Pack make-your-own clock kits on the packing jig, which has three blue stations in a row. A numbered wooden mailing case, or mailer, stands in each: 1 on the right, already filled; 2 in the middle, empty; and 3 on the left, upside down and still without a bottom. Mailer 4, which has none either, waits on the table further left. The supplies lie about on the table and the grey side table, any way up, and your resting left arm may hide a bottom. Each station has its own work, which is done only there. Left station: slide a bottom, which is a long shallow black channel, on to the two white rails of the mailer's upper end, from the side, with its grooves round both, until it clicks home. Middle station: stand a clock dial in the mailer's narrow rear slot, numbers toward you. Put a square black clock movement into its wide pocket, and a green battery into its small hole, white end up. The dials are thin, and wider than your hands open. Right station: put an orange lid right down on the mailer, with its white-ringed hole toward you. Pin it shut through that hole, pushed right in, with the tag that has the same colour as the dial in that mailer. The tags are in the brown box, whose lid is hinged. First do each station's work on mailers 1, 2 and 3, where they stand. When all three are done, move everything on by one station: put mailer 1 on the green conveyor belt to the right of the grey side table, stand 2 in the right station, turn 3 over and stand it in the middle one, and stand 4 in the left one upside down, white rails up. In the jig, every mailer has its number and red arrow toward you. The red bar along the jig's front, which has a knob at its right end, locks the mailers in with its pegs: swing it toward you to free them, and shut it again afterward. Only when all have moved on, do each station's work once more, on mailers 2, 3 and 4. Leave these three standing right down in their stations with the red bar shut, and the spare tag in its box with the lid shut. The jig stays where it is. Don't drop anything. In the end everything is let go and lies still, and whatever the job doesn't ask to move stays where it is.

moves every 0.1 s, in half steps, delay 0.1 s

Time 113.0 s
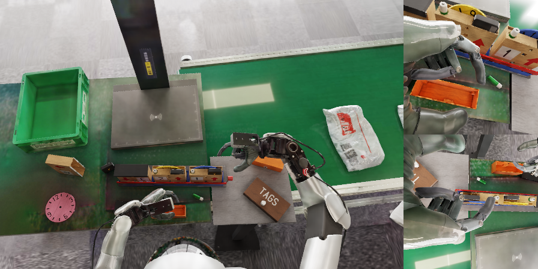C564 R523740336444543429434528570072e596732288 L470785306574560470467492406034e412771232

hold
hold
R505508507498504500500e500504498
R516530530496520502500e503514492
R535560562497540506500e508530481
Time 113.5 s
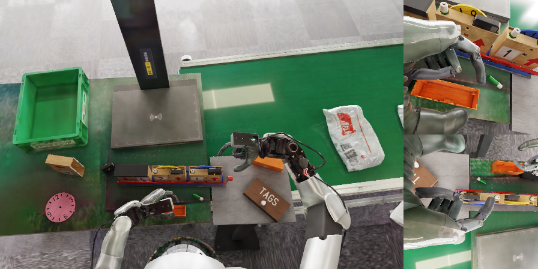C564 R524741337441542431436528572072e596733287 L469785306574561470468493406034e412771232

R562594585496556504500e513542470
R593624592500568502500e515550460
R625648584506574495500e519556452
R654664565510572485500e520556445
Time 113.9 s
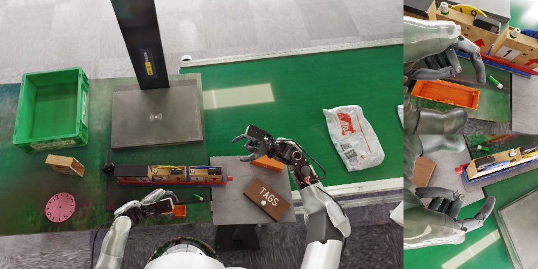C564 R538760355417542462471525592072e598741281 L469785306574561470468493406034e412771232

R671666537515566476500e519550441
R674654506519556470500e521544441
R663636479518544464500e520538443
R639608464516532464500e516530450
